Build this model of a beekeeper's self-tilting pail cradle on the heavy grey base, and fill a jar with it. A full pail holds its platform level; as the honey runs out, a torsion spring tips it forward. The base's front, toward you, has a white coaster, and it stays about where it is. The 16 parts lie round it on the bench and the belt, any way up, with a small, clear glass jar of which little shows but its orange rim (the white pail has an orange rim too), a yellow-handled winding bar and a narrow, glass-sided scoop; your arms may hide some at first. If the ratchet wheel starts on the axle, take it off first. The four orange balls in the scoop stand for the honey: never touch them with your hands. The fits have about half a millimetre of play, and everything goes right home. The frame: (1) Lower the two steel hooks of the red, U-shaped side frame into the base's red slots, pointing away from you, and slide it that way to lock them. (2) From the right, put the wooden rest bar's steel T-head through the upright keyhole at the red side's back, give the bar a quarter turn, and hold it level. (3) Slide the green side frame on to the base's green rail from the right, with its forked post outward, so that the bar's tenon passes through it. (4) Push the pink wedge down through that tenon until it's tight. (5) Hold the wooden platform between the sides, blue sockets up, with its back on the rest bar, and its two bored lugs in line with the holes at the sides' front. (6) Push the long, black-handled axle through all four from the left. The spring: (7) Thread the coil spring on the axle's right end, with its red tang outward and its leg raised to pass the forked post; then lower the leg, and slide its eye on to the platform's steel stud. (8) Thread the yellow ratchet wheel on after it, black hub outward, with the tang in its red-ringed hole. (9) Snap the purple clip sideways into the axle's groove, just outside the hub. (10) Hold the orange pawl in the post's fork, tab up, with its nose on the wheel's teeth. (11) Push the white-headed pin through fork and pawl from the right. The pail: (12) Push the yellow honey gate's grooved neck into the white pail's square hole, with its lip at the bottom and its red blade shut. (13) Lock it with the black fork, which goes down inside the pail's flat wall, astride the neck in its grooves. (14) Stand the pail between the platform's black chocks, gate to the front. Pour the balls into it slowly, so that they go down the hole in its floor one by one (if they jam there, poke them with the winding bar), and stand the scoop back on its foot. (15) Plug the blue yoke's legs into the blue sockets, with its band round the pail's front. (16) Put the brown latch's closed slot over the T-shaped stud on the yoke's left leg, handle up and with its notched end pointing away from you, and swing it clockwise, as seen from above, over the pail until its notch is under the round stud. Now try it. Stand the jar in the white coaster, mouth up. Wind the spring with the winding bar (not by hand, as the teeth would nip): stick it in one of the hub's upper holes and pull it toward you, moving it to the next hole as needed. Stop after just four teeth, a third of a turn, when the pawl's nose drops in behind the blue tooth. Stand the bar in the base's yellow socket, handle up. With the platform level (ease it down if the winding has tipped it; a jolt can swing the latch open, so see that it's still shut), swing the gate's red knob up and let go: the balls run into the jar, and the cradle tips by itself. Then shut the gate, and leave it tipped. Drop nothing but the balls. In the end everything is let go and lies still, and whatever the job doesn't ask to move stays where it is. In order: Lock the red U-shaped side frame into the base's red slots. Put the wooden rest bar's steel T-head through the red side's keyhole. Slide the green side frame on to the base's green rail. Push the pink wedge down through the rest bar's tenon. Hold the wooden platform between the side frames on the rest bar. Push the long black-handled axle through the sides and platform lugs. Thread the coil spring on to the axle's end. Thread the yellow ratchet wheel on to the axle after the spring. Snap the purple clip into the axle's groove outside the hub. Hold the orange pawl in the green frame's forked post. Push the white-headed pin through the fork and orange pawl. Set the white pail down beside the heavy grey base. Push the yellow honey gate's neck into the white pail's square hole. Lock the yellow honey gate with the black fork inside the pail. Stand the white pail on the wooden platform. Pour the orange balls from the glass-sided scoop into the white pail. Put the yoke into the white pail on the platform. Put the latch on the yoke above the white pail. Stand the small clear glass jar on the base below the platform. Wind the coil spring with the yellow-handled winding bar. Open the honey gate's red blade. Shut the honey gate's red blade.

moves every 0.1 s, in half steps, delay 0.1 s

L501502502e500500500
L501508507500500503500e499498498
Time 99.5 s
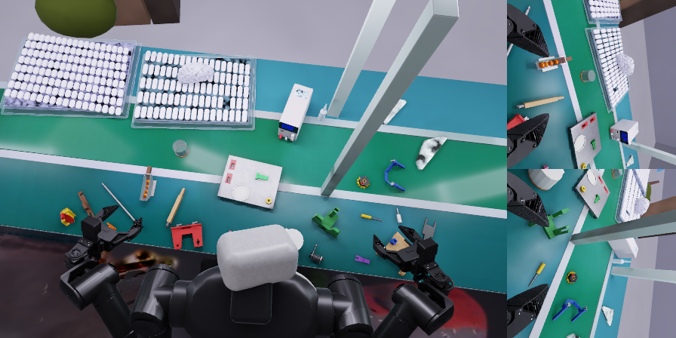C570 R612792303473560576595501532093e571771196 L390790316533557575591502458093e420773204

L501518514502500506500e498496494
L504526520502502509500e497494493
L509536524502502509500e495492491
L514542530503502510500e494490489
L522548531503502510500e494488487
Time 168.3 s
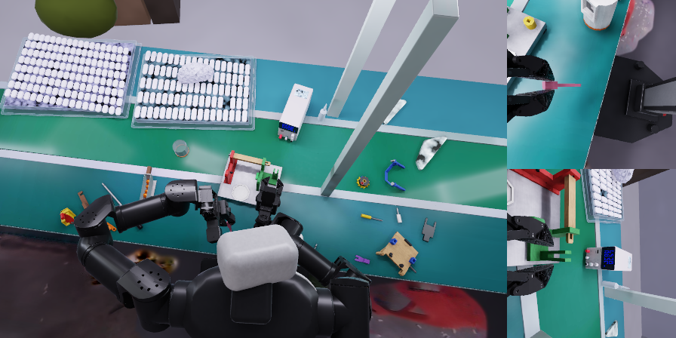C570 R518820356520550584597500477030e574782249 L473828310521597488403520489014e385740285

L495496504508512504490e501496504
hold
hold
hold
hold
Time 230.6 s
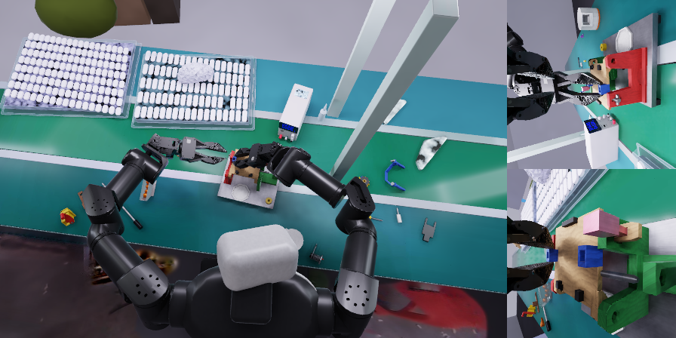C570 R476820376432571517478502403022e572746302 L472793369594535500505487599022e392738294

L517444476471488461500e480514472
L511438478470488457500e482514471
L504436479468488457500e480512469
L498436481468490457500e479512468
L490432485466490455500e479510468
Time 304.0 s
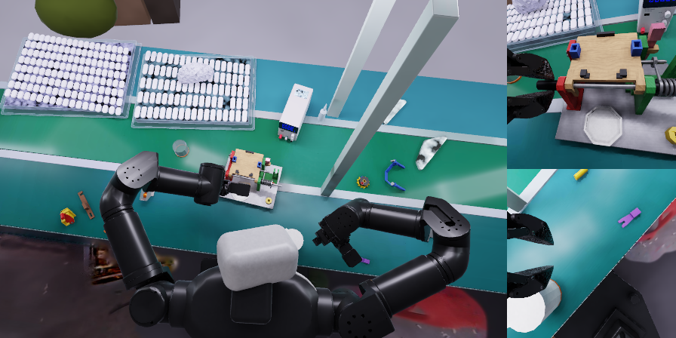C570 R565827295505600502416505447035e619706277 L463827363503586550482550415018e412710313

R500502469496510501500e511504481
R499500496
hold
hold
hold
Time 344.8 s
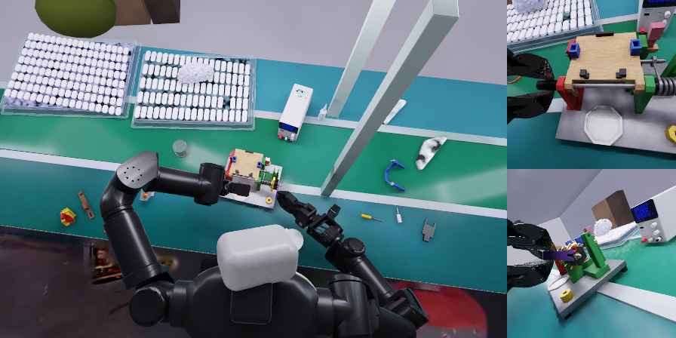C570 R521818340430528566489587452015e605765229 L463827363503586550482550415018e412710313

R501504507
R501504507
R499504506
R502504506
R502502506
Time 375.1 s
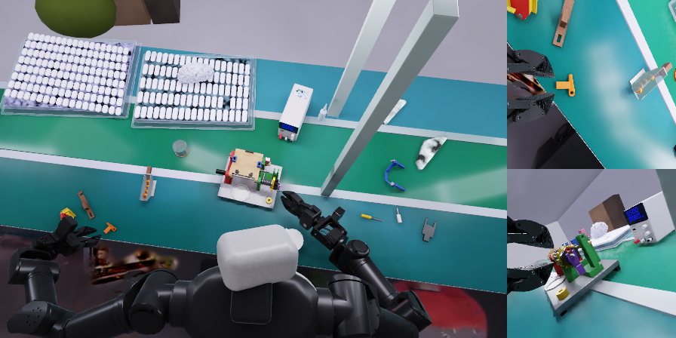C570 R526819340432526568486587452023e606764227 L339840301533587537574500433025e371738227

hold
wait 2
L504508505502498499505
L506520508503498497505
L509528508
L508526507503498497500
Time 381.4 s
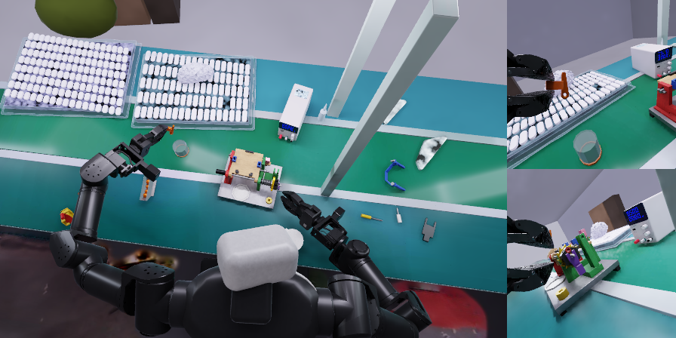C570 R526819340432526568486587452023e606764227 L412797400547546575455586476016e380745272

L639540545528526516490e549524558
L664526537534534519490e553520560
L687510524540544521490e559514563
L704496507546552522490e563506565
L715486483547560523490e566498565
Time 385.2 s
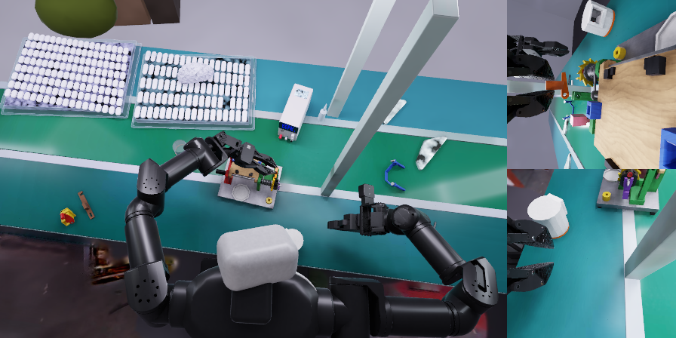C570 R573824307461592506592539495023e629722245 L520807359583550476522510597015e422738311

R571534527506496482500e496516508
R603546538507496477500e496522514
R630552544505496471500e492526522
R650554546502494465500e490528529
R660546543501494460500e488526536
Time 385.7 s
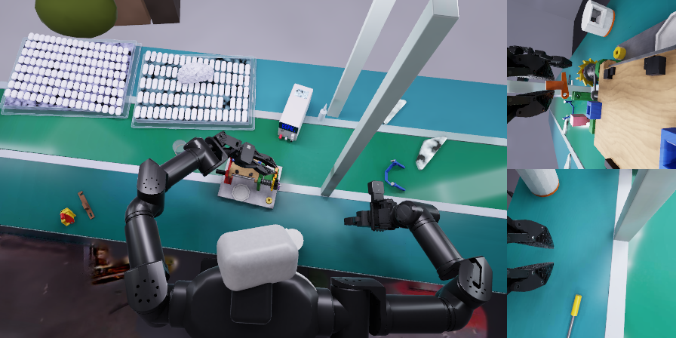C570 R598834314481598508598519501023e627726248 L520807359583550476522510597016e422738311

R665532539499496460500e487520538
R663516530496496460500e487516544
R652500526493498462500e487510544
R629488519491500466500e487506541
R598484516494500474500e491502533
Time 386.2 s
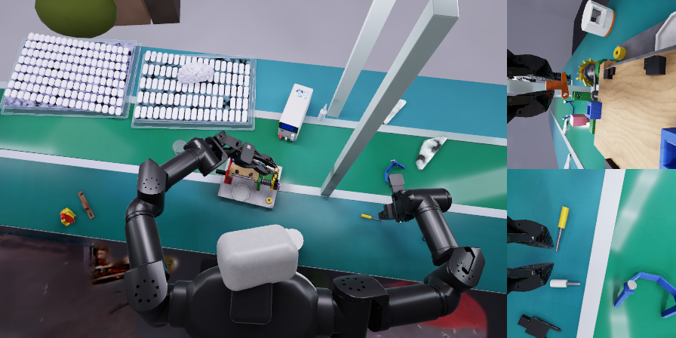C570 R642839322519598503598480506023e624730257 L520807359583550476522510597016e422738311

R557488510497500484500e494500518
R523494502498500494500e498500507
hold
hold
hold
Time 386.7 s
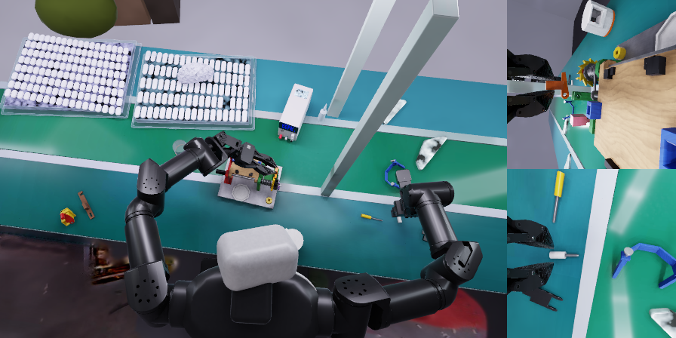C570 R649837323526597502596474506023e623731261 L520807359583550476522510597016e422738311

hold
R503514500502500499506
R506524501502502499506
R506532498
R504520499
R504520499
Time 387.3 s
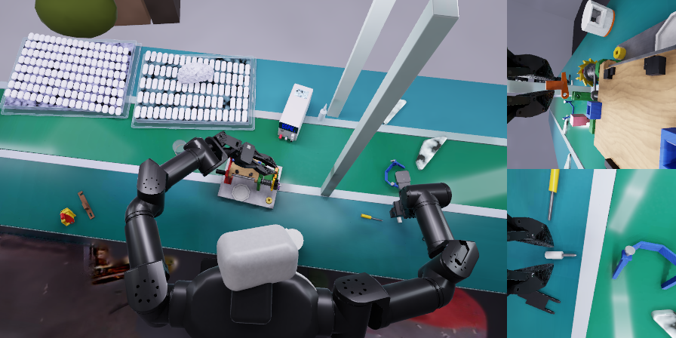C570 R650842323526596502596474505029e622733262 L520807359583550476522510597016e422738311

R508524501
R506530498
R504524499
R504518499
R503516500
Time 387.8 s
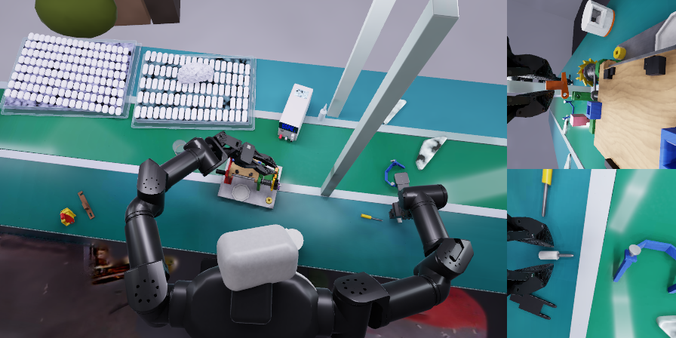C570 R652847324526596502596474505029e621735263 L520807359583550476522510597016e422738311

R502510499502500499471
R500504497500500500471
R500500500500500500480
R501498502500500500486
R501500502500500500486
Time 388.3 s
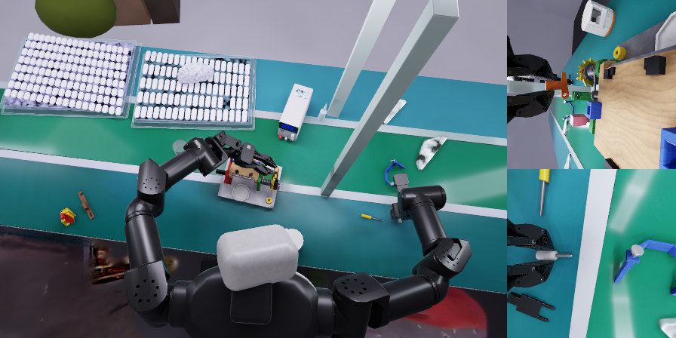C570 R652848323527596502596473505015e620736264 L520807359583550476522510597016e422738311

R500500500500500500486
R500488500
R500476500
R503466503
R503466503
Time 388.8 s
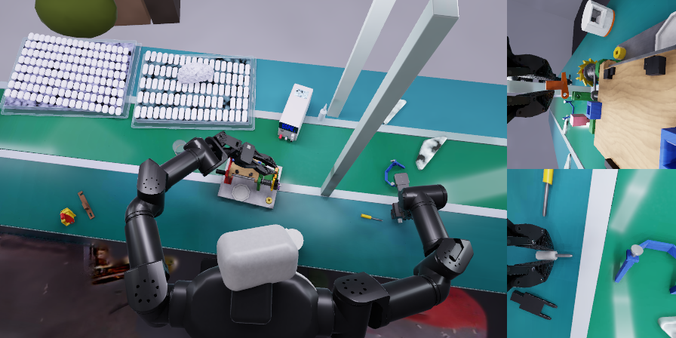C570 R652845323527596502596473505015e621734263 L520807359583550476522510597016e422738311

R501468504
R501466504
R501470504
R503482503
R501492502
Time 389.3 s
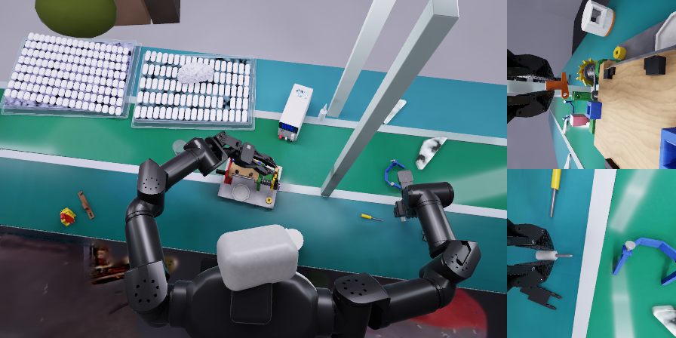C570 R652839323527596502596473505015e623731262 L520807359583550476522510597016e422738311

R501496502
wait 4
R485488497498498504490e505492493
R440464479493492513490e511476486
R394434457486484524490e518458475
R379412436481478528490e520450468
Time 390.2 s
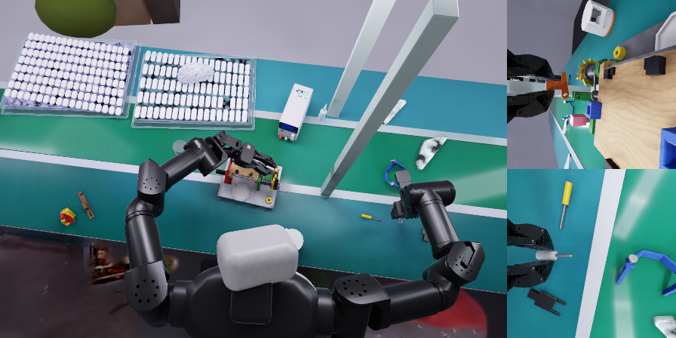C570 R640832318517598497598483512015e625727259 L520807359583550476522510597016e422738311

R394412429480476524490e518454468
R433438446487482513490e511468478
R472474479497492505490e504486489
R496494495
hold
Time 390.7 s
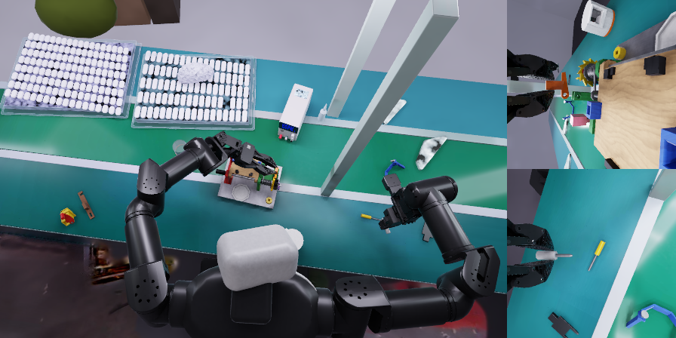C570 R625820307507599489597496524015e627720254 L520807359583550476522510597016e422738311

hold
hold
R497502500499496498490e498502501
R494504502501488494490e500502503
R488508507504476489490e498502501
R477508513507464484490e498502501
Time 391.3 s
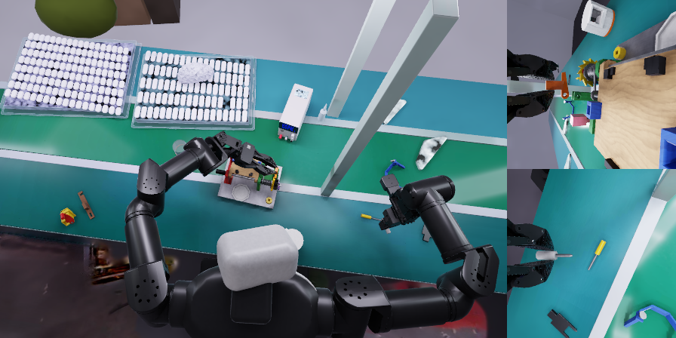C570 R625820307511599490595493530015e627720254 L520807359583550476522510597016e422738311

R467506516508454481490e500504503
R452502523512446480490e498504504
R434498533518440481490e498504504
R413492532520438484490e498504504
R394484531524438488490e498504504
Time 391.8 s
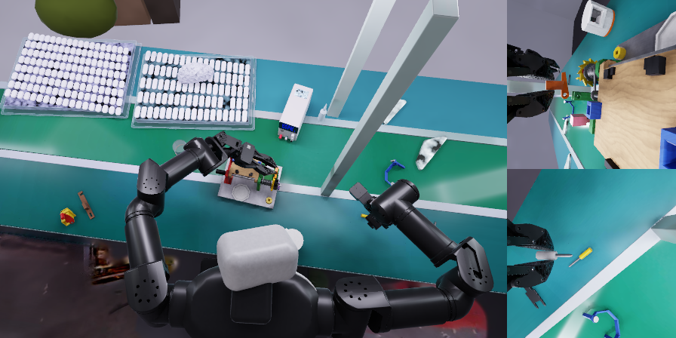C570 R613819315530594514566468568015e627721255 L520807359583550476522510597016e422738311

R376476528526438494490e498504504
R367468517527440499490e498502504
R366462506525446503490e498502504
R374460494522454505490e498504504
R390462491521464506490e498504504
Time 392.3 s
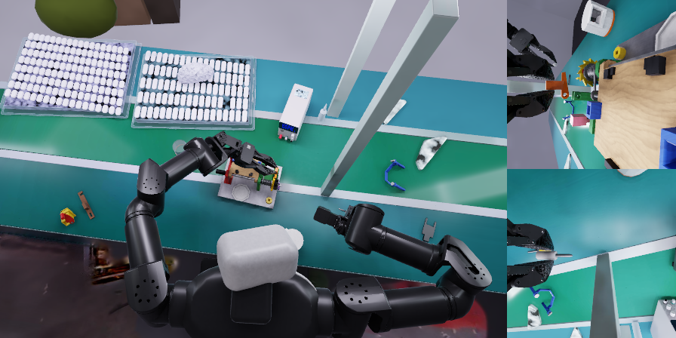C570 R586811320519587546531450581015e627721255 L520807359583550476522510597016e422738311

R413470488516472507490e498504504
R446482490509484505490e500502503
R479494494501494502490e500502503
R494498499
R497498503
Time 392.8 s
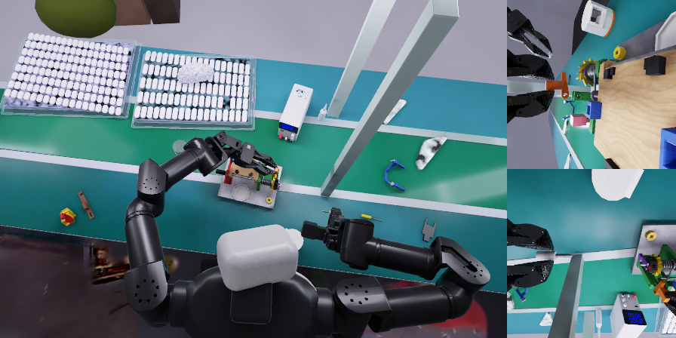C570 R571806318507582556520444580015e627722255 L520807359583550476522510597016e422738311

hold
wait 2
R497504503e498504504
R492516512495500504490e494508515
R486530524489502506490e488514530
R478542536485504507490e481522549
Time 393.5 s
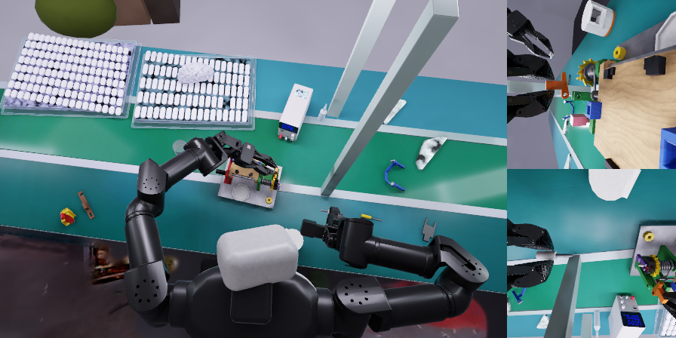C570 R569809320505585553521447582015e625723259 L520807359583550476522510597016e422738311

R468550546481504508490e473528565
R460554555476502509490e465526575
R453550563475502507490e456522582
R449546567475502507490e446516590
R443538569475500507490e439506590
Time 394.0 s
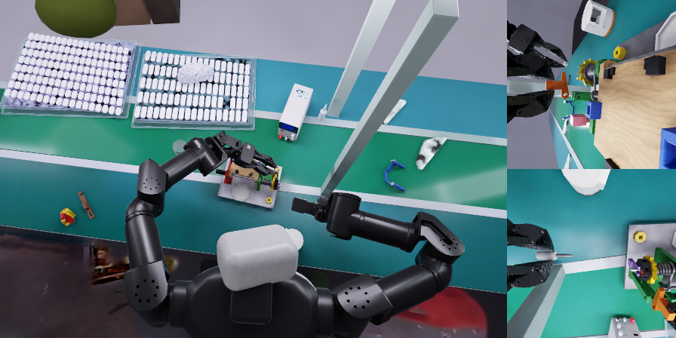C570 R559821331500594535525466591015e618728274 L520807359583550476522510597016e422738311

R446530570474498503490e432498591
R445518572477498500490e424492590
R447504571479498499490e420484583
R453492569480498498490e420476573
R459482567483498495490e421472564
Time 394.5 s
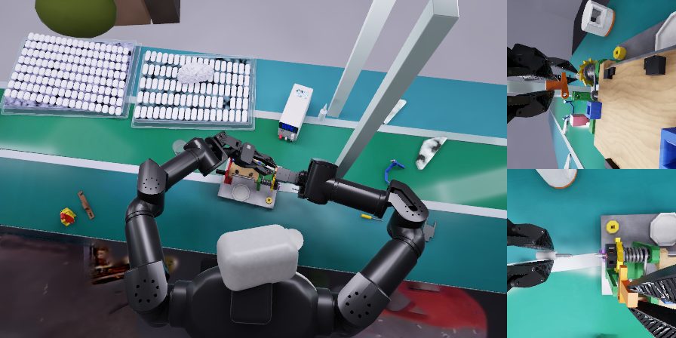C570 R545826346496599512525489596015e600727295 L520807359583550476522510597016e422738311

R467476560488498494490e425472553
R470474552491498495490e434472543
R478474543492498496490e444474532
R484478534495500497490e456480522
R495484522e474488513
